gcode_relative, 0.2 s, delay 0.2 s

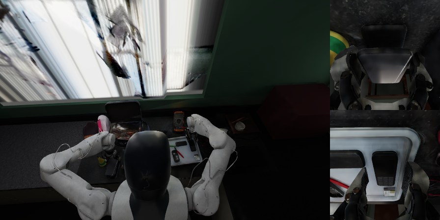R 474 -310 35, -8 -1 -100, 11 -99 0, 58. L 335 315 45, -20 2 -98, -12 -99 1, 80. Camera -126 -67 1145, 65 -3 -76, -6 -100 -1

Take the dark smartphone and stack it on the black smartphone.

T1 G91 G1 X-0.1 Y0.5 Z-0.8 A0.1 B0.1 C-0.1 S55.5
T2 G91 G1 X-0.5 Y0.5 Z-8.4 A0.0 B0.0 C0.0 S38.9
